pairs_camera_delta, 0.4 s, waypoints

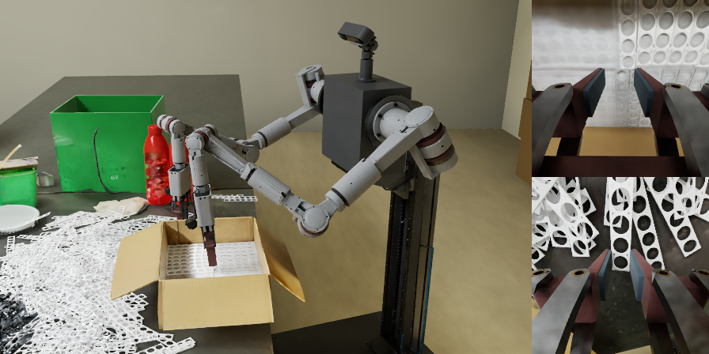R -265 145 1937, 1 93 37, 30 -35 89, 20. L -141 211 1588, 10 93 34, -13 -33 94, 34. Camera 839, 0 -94 -34

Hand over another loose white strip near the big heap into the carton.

R: position x=-1 y=-2 z=-1 rotation rx=-0.9 ry=-0.3 rz=+0.3 grip=-2 | L: position x=-15 y=-121 z=+91 rotation rx=-7.6 ry=-22.6 rz=-0.6 grip=+1
